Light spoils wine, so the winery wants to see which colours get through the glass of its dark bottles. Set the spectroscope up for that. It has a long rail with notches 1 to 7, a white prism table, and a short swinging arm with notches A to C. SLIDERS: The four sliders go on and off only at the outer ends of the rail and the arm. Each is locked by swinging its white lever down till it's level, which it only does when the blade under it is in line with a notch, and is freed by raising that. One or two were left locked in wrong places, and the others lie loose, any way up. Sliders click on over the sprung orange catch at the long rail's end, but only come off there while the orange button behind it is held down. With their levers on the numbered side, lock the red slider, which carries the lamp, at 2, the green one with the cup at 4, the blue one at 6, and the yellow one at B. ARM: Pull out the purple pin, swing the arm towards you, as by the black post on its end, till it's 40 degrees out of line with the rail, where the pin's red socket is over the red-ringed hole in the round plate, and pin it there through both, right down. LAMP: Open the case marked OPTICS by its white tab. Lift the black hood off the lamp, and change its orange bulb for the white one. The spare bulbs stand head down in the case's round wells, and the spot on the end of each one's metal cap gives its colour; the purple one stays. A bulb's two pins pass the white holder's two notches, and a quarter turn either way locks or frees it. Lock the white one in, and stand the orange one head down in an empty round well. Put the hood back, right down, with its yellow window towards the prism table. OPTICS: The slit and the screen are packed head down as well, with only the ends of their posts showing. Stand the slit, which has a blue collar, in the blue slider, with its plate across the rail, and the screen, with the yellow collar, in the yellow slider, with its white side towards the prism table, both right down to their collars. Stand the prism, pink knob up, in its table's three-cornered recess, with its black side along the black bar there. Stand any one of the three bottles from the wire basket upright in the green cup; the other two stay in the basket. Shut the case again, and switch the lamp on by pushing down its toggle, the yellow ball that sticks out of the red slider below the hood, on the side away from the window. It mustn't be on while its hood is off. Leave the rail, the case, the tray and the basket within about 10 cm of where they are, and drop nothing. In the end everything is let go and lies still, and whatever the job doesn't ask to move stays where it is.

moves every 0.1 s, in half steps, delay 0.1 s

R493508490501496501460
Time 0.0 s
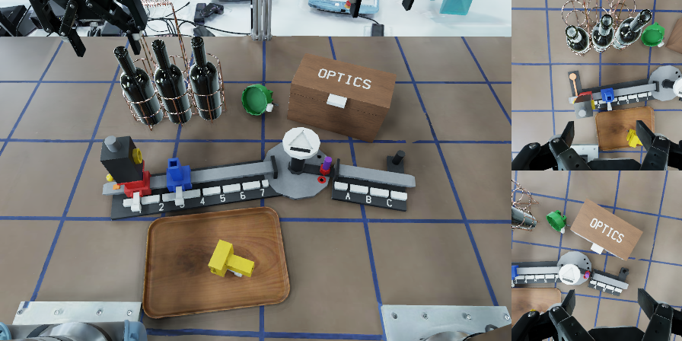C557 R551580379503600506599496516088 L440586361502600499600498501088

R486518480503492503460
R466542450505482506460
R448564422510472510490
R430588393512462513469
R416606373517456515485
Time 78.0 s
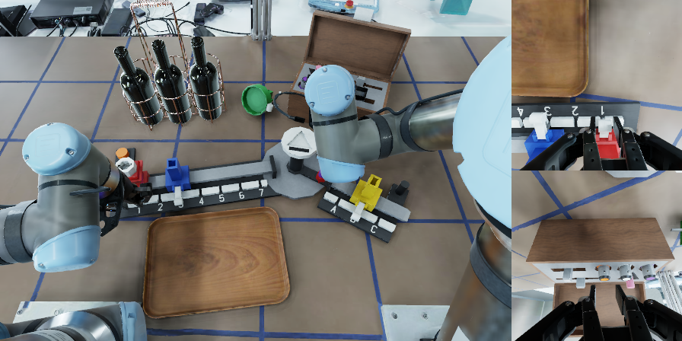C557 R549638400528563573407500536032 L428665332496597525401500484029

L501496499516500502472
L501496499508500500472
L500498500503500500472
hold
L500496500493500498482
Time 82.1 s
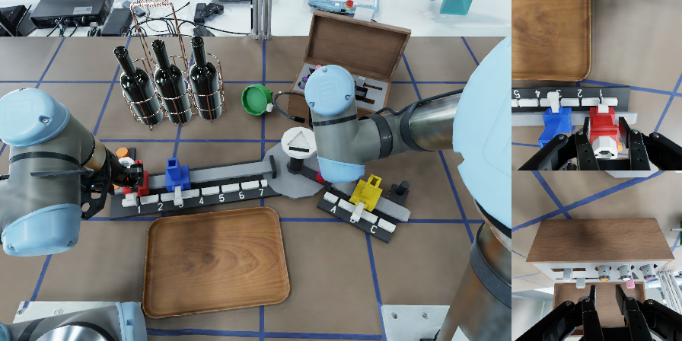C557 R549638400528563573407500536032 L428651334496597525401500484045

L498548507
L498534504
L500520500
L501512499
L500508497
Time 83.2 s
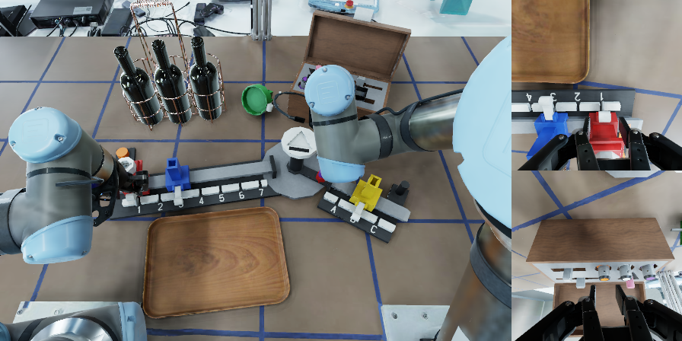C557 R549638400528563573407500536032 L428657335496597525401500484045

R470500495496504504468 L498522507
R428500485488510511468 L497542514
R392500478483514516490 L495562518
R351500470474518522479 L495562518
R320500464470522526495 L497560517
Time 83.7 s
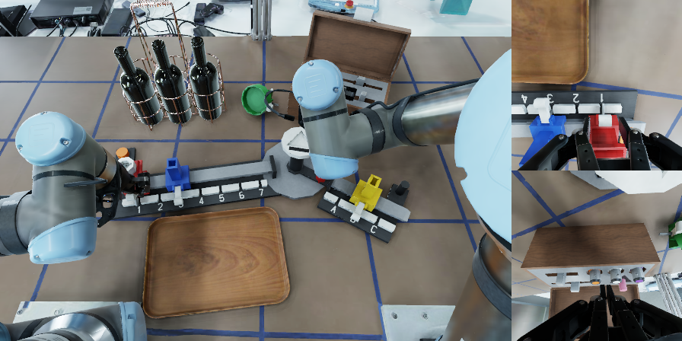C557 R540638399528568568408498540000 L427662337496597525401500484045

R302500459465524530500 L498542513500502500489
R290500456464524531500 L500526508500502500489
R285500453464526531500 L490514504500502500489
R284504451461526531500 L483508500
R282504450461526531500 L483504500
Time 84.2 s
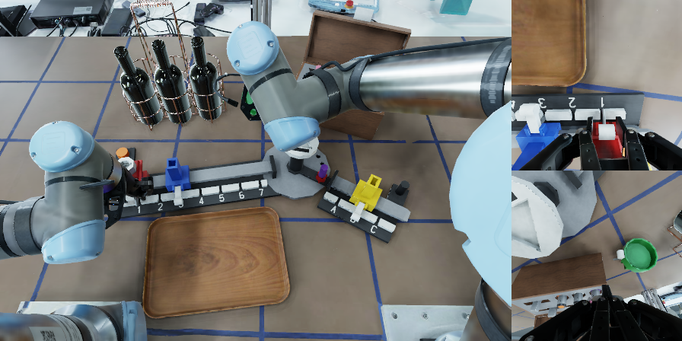C557 R510638393523583551415491551000 L426667338496597525401500485034

R282504450461526531500 L486502500
R282504450461526531500 L492500500
R282504450461526531500 L496500501
R281504451461526531500
R281506451461526531500
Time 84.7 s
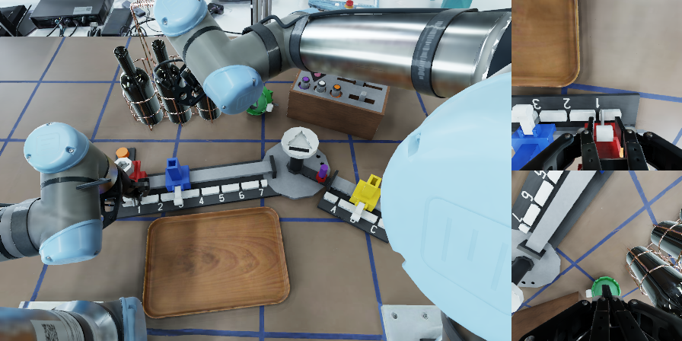C557 R477638386513594531424489564000 L425668338496597525401500485034

R281514451461526531500
R282524450461526531500
R286546451461526531500
R291562453459526533500
R298584455459526533500
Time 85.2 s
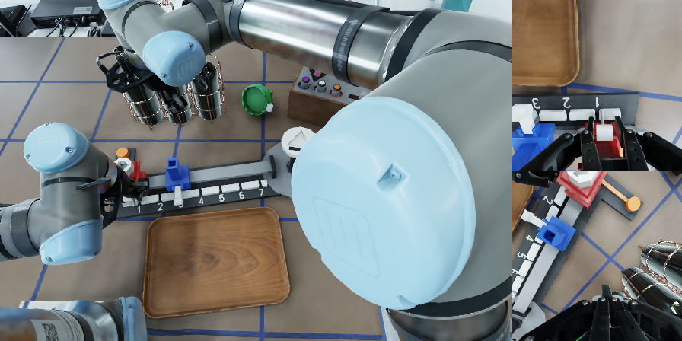C557 R444642380499599511435491576000 L425668338496597526401500485034

R303600458459526533500
R317606461462526530500
R329606461464524529500
R362590468470520523500
R392572476477516519500
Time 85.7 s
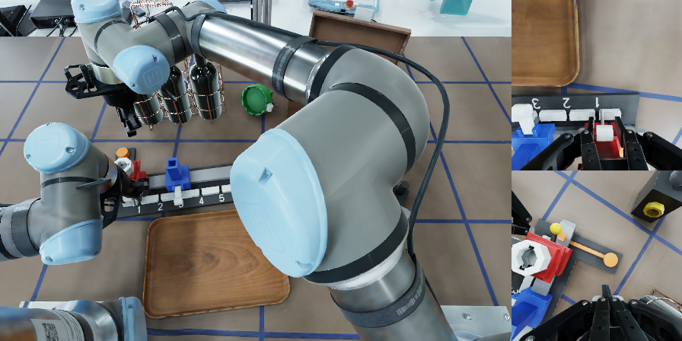C557 R417656374483598493447497585000 L425668338496597525401500485034

R430550484484510512500
R458532490490506507500
R478518494496502504500
R490512495
R494508497
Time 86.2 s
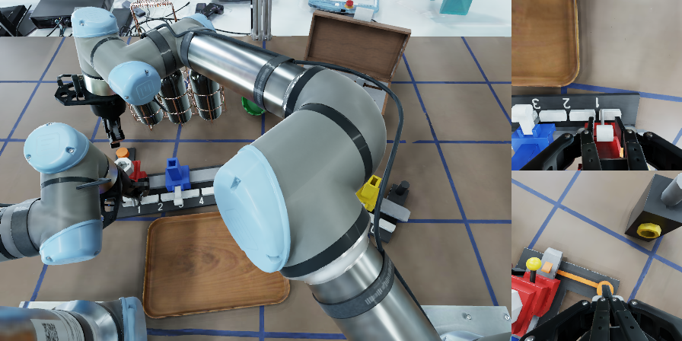C557 R408661372478597487450500587000 L425668338496597525401500485034

R497506497
R499506499
R500506497
R501504499
hold
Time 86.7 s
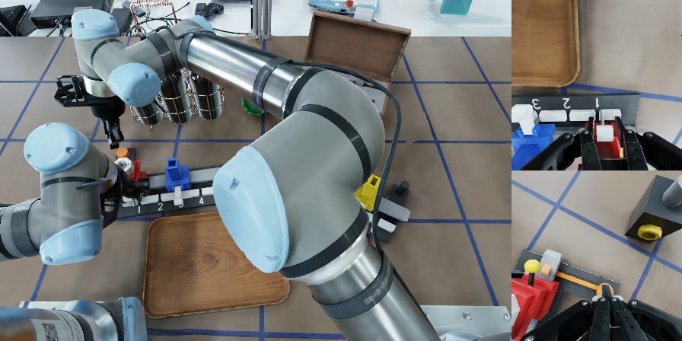C557 R408662372477597487450500587000 L425668338496597525401500485034

hold
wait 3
R500510503
R497524503
R497534503
R497544503
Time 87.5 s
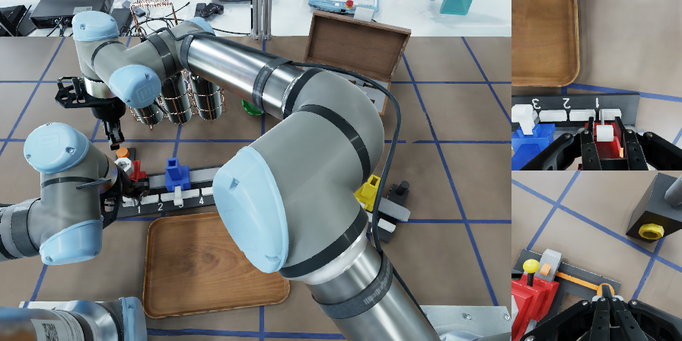C557 R408663372477597487450500587000 L425668338496597525401500485034

R497544503
R499540501
R499530501
R500520500
R500512500
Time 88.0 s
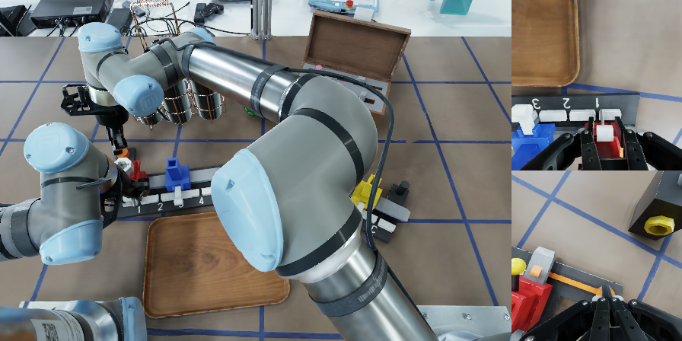C557 R407669372477597487450500587000 L425668338496597525401500485034

R500508500
R500506500
R500504500
hold
hold
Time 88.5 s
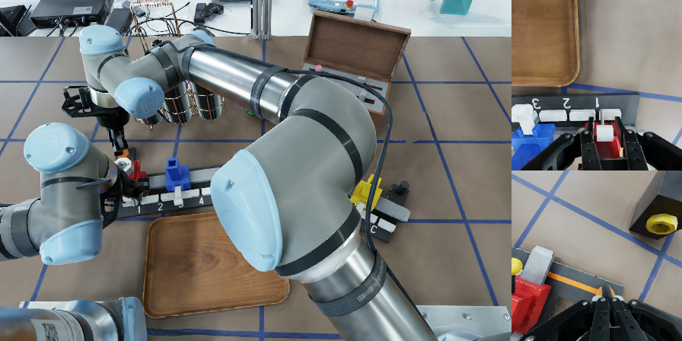C557 R407670372477597487450500587000 L425668338496597525401500485034

L493500498
L484500498
L475500496
L468502492
L463502490
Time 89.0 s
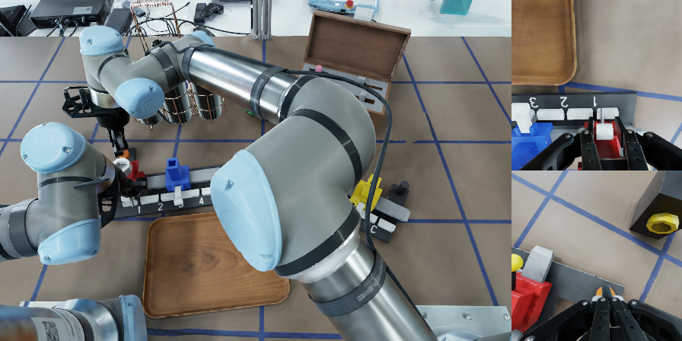C557 R407670372477597487450500587000 L423667338496597526401500485034

L461502490
L462502492
L465502492
L473502492
L483502494
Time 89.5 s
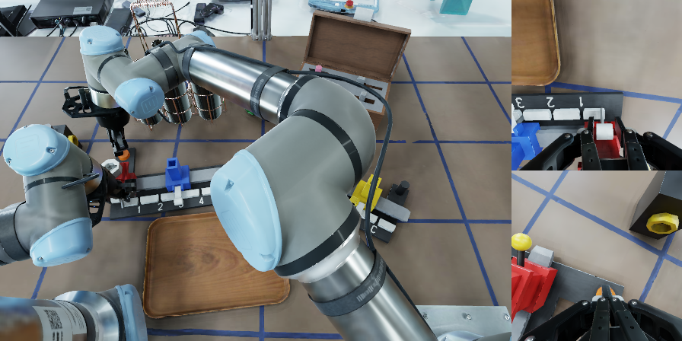C557 R407670372477597487450500587000 L417667337496597526401500485034

L490502495499500499467
L496502496499500499467
L499502496499500499467
hold
L500502497500500500474
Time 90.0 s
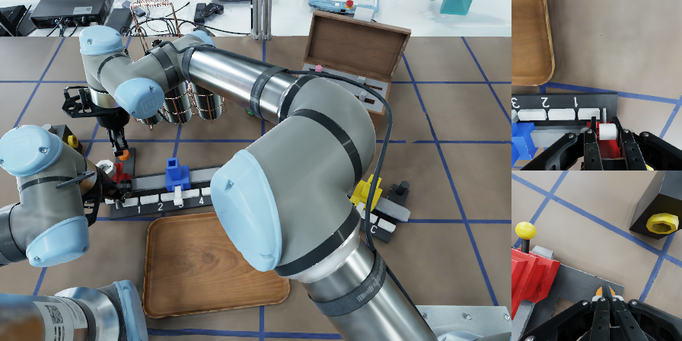C557 R407670372477597487450500587000 L416667337496597526401500484027

L501502499500500500474
L501502499500500500474
L492502497
L485502495
L473502495
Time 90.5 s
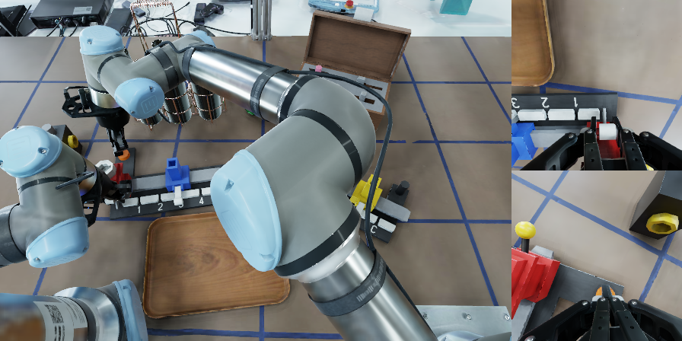C557 R407670372477597487450500587000 L415668336496597526401500485027

L466500493
L461500493
L458500493
L455500493
L456500492
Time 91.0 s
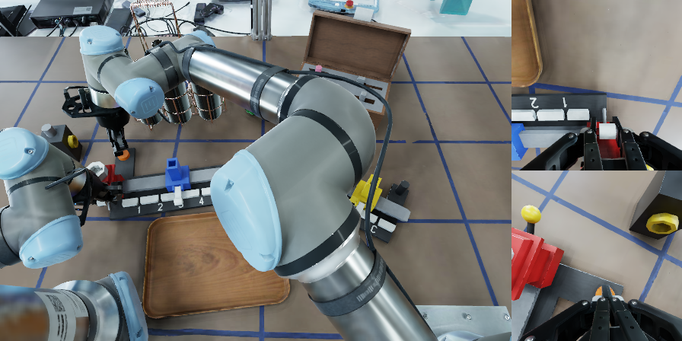C557 R407670372477597487450500587000 L410668335496597526401500485027

L455500493
L455500493
L455500493
L455500493
L455500493
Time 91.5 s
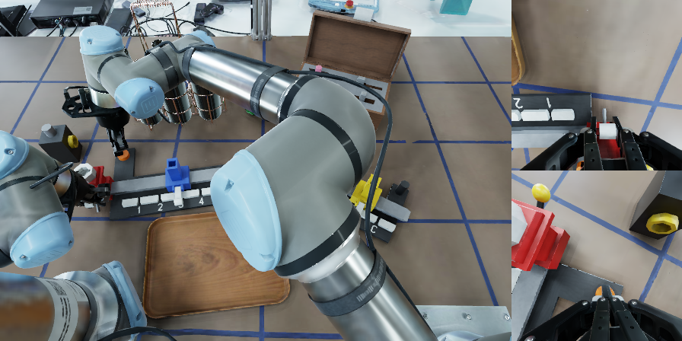C557 R407670372477597487450500587000 L404668334496597526401500485027

L455500493
L458500493
L459500495
L470498498
L480498499
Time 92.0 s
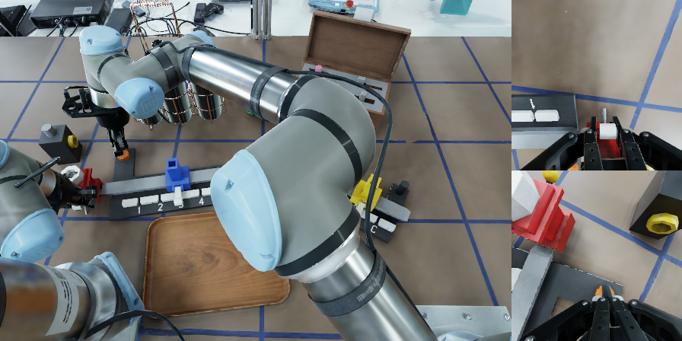C557 R407670372477597487450500587000 L397668333496597525401500484027

L489498500
L493498501
L496498501
hold
hold
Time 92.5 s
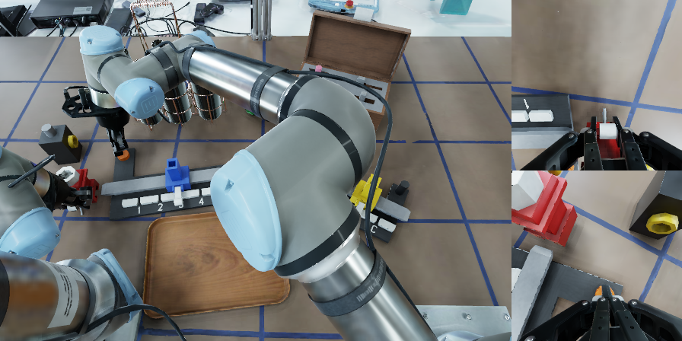C557 R407670372477597487450500587000 L396668333496597525401500484027

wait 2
R501486501 L499486501
R504472502 L496472501
R507434504 L477450497500492500490
R511400506 L462432492500482500490
R515368510 L426446482500454500490
R518348510 L395464473500428500490
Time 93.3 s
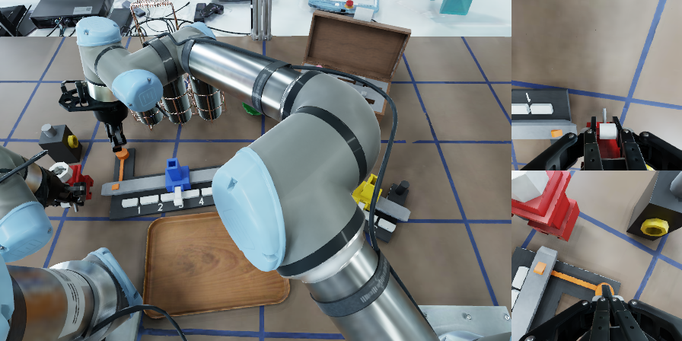C557 R408662372478597487450500587000 L393662333495597526402500480027

R518362510 L365486465500404500490
R515384508 L346504459500388500490
R511422506 L360526462500398500490
R507452504 L381544467500414500490
R504474502 L417560476500440500490
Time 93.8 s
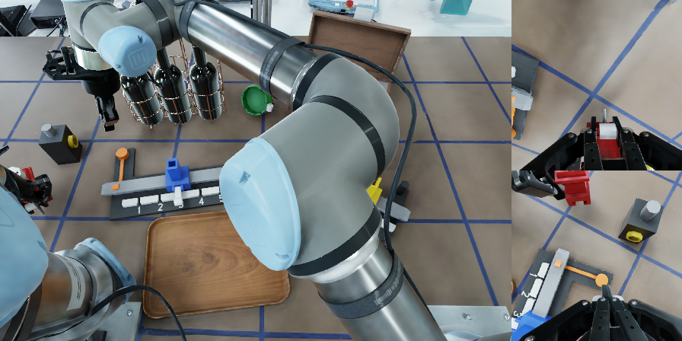C557 R410645374478597487450500587000 L373661328484597520423500436027

R501486501 L450572484500464500490
R500492500 L475568491500480500490
R500494500 L489558494500490500490
R500496500 L497540494
L500526494
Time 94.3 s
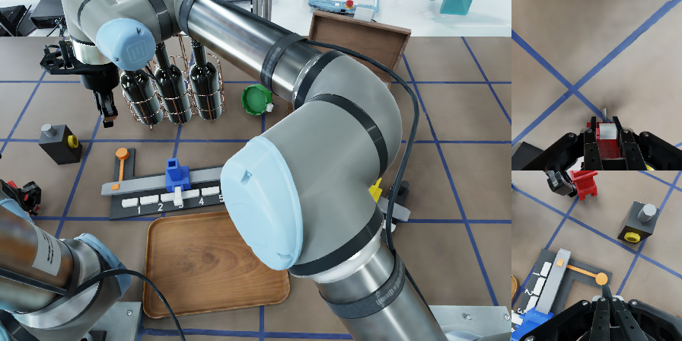C557 R411643374477597487450500587000 L366670326480596518434500425027

L502516496
L502508496
L503506497
L503504497
L501504499
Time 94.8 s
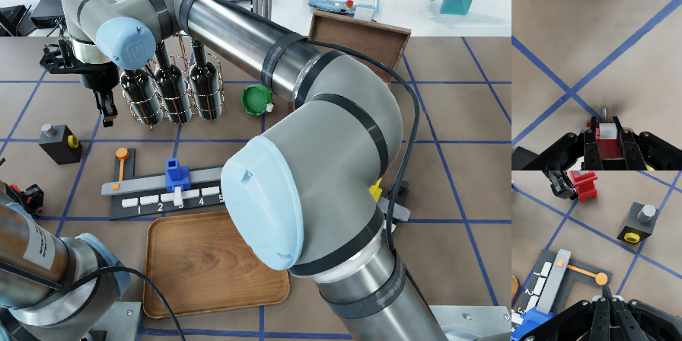C557 R411643374477597487450500587000 L366672326480596518434500425027

hold
hold
hold
hold
hold
R509502492500514500536 L500498500500500500518
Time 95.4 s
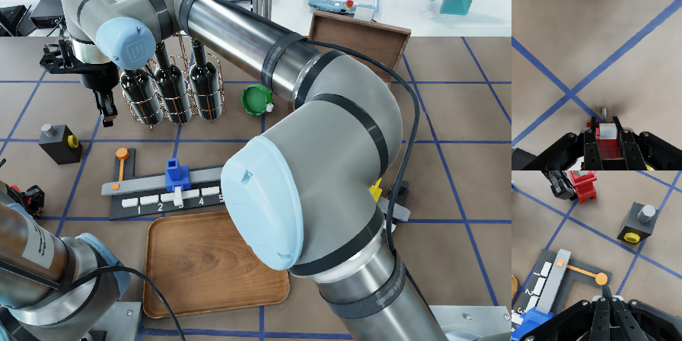C557 R411643374477597487450500587000 L366672326480597517434500425027

R519502482501526501536 L500498500500500500518
R545500455503560506536 L501490499500500500518
R569498430505590509536 L503484497500500500518
R593498404507622513525 L507460493500500500517
R614498384507646516510 L510438490
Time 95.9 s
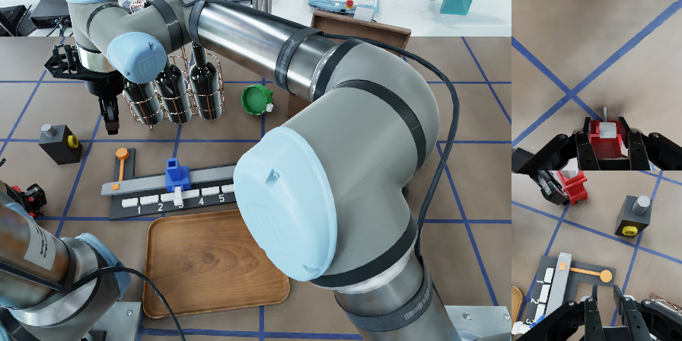C557 R416643369473596496475497597036 L367671326481597517434500425045

R627498372508660517500 L512432489
R636498364508670520500 L512434489
R641498361509674521500 L509452492
R644498358509678521500 L506468495
R643510363511676520500 L502482496
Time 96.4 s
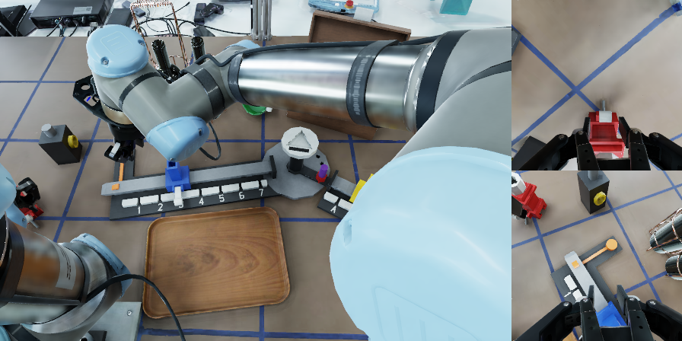C557 R434643351473594523553495585036 L369662324481597517434500424045

R640522365511672520500 L499490499
R618562389511644517500 L499496499
R596598409511618514500
R568606435508584512500
R545600457507554507500
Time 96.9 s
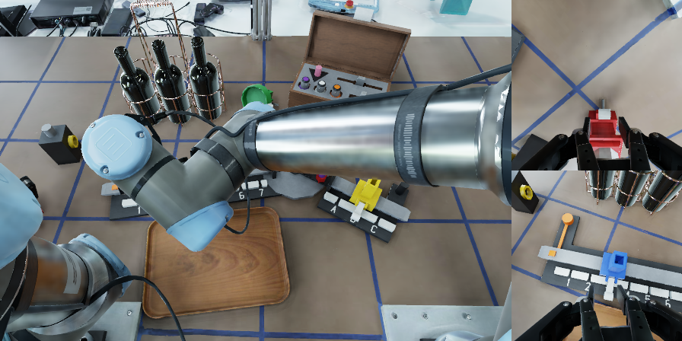C557 R450650335490591541596498528036 L369661324480597517434500425045

R526574475503530503500
R515548486501516501500
R507528493500508500500
R504516496
R503510497
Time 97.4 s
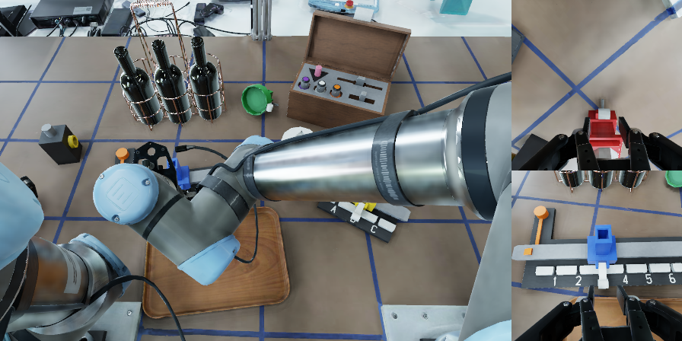C557 R454658332493590543599500516036 L368661324480597517434500425045

R501508499
R501506499
hold
hold
hold
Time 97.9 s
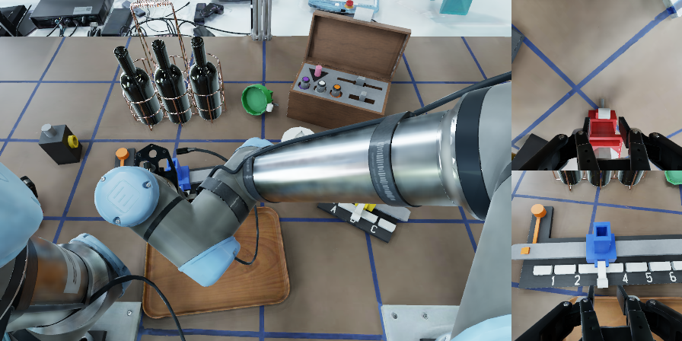C557 R454659332494590543599499515036 L368661324480597517434500425045

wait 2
R496508504
R493520510500498500500
R491536517
R488548525
R491546525
R492542524
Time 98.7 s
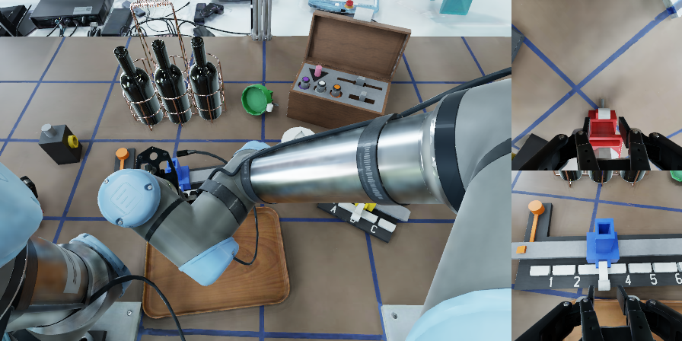C557 R453664333494590543599499516036 L368661324480597517434500425045

R495530518
R497518511
R498508507501500501464
R498502504501500501464
R498500504501500501464
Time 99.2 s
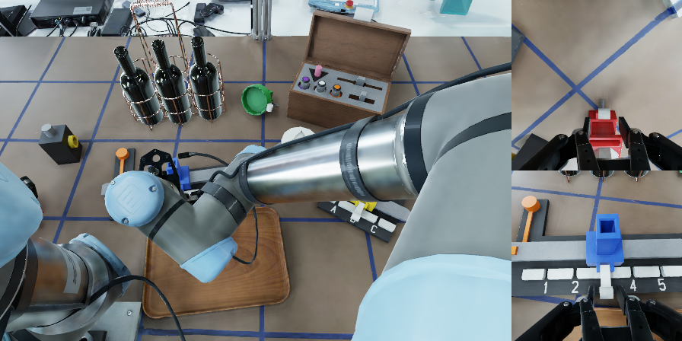C557 R452668335493590543599499516036 L368661324480597517434500425045

hold
R501500501500500500474
R501500501500500500482
R500500500500500500482
R500498500492500500482
R500496500483500497490
R500492500470500495490
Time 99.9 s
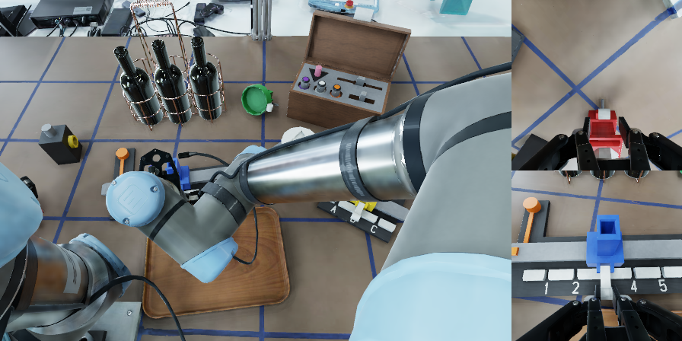C557 R452668335493590542599500516019 L368661324481597517434500425045

R500486500461500493490
R500482500452500493490
R500478500448500491490
R499478501445500491490
R499476501444500493490
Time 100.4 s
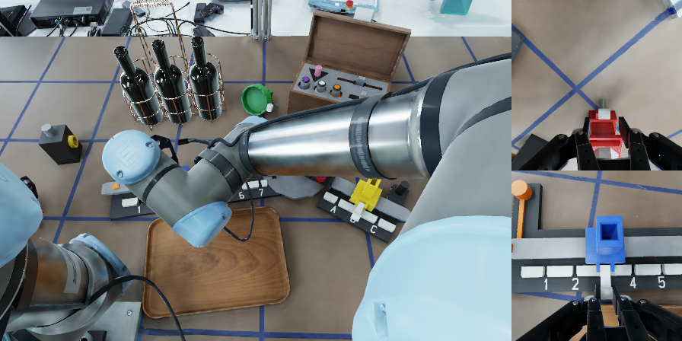C557 R452667335497598521599499516019 L368661324481597517434500425045

R500476503444500493490
R498478504444500493490
R498480504444502493490
R500480506444502490490
R498480507444502490490
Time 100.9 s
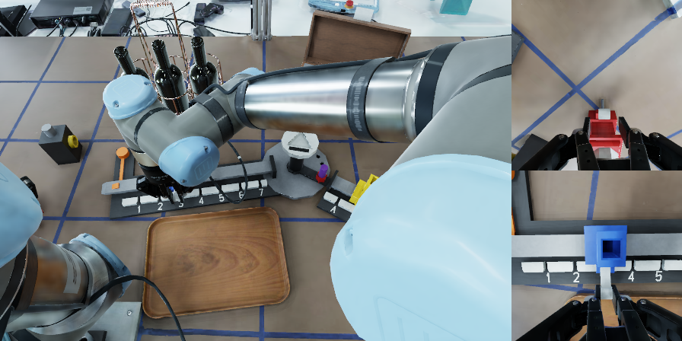C557 R452664335501600491599500516019 L368661324481597517434500425045

R498480507444500490490
R500480508444500490490
R498482510444500493490
R498484510449500493490
R498486510455500493490
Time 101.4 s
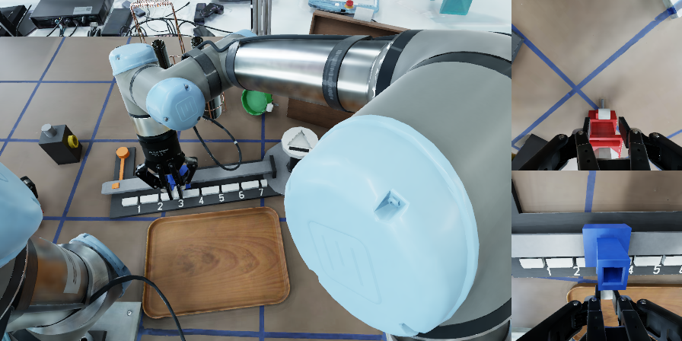C557 R452662336506594465599500517019 L368661324480597517434500425045

R498490507469500496490
R500494506480500497490
R498496504490500498490
R500498503
hold
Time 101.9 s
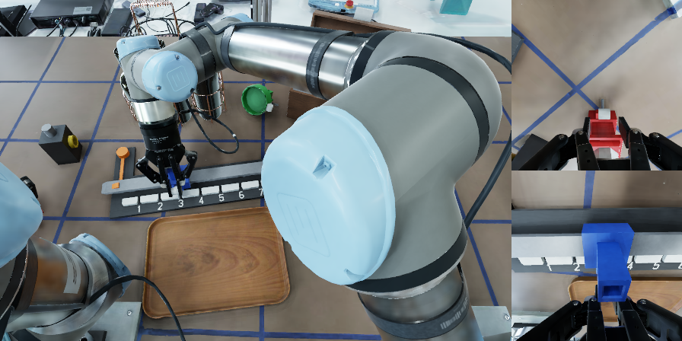C557 R452661337508587451599500517019 L368661324480597517434500425045

hold
hold
hold
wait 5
R500498503500502500518
R500498503500502500518
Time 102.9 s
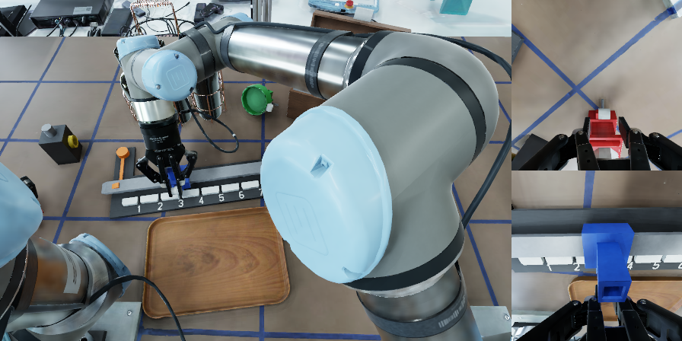C557 R452661337509587451599500517019 L368661324480597517434500425045

R498492507500502500518
R498484510500500500518
R495462527503500500526
R492442541507500502510
R488444569525500504510
